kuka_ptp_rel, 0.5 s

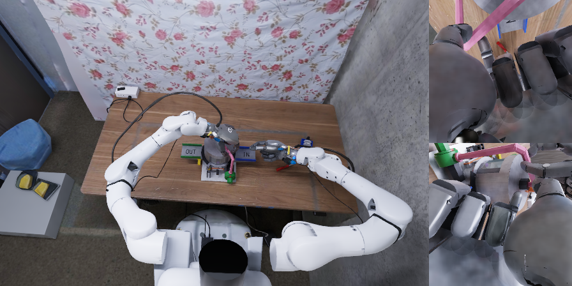R joints 78 -82 -160 -115 84 -7 21, 478 -144 271, -26 95 -15, -58 -3 81, 22, tips -57 -147 228, -55 -177 229, -21 -142 134, -1 -145 130, 17 -145 120. L joints -2 40 57 -97 12 -31 -45, 464 -44 236, -3 2 -100, 52 -85 -3, 10, tips -71 157 212, -72 177 214, -35 150 115, -15 151 116, 7 157 113. Camera -93 26 1264, 51 0 -86, 5 -100 2

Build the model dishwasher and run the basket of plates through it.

R: GRIP(25.2)
L: PTP_REL {A1 -0.02, A2 -0.12, A3 0.07, A4 -0.04, A5 0.22, A6 0.09, A7 -0.15}
L: GRIP(25.4)
L: SET_thumb({thumb_x -3.6, thumb_y -5.7, thumb_z 2.0})
L: SET_index({index_x -2.0, index_y 4.8, index_z 1.3})
